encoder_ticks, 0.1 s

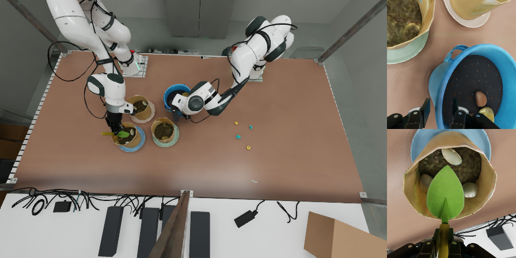R joints -13 9 24 -127 -65 149 -82, 636 -447 212, 51 -31 -80, 55 84 3, 17. L joints -26 46 -25 -72 -8 110 27, 452 -51 179, -35 -27 -90, -85 -30 42, 36. Camera 875 27 1047, -31 0 -95, -3 100 1
1905,2155,2326,608,1303,3745,1119,17,1754,2571,1764,1229,1955,3301,2351,36

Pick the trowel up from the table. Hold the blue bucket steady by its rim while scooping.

1913,2185,2322,631,1270,3745,1140,0,1754,2571,1764,1229,1955,3301,2351,36
